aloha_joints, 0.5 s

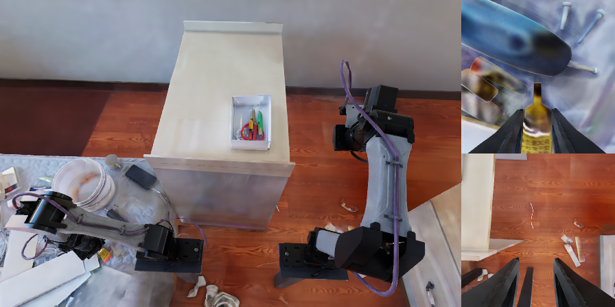R joints -14 70 78 -70 -6 -12, 275 -279 463, 48 -1 -88, -1 -100 1, 32. L joints 85 147 63 -3 3 32, 37 572 1, 5 5 -100, 80 -60 1, 25. Camera -163 28 1071, 53 2 -85, 4 -100 0
[1.486, 2.559, 1.106, -0.061, 0.050, 0.551, 0.28, -0.238, 1.223, 1.368, -1.218, -0.099, -0.207, 0.35]

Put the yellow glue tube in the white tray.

[1.434, 2.101, 0.929, -0.333, 0.044, 0.553, 0.00, -0.238, 1.223, 1.368, -1.218, -0.099, -0.207, 0.36]
